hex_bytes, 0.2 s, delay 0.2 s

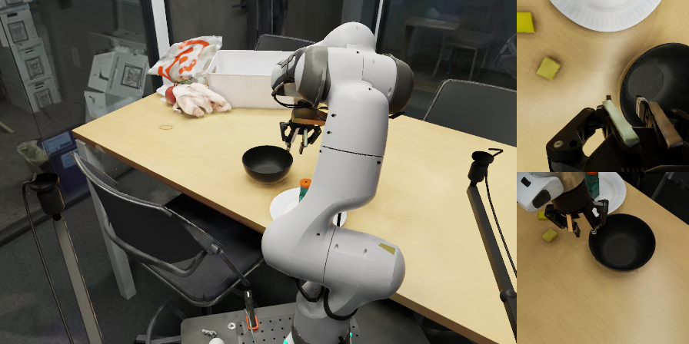R 115 744 1188, -19 98 -2, -98 -19 -9, 39. Camera 842, 0 57 82, 100 1 0

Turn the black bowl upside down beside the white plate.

8038098028008008008BB
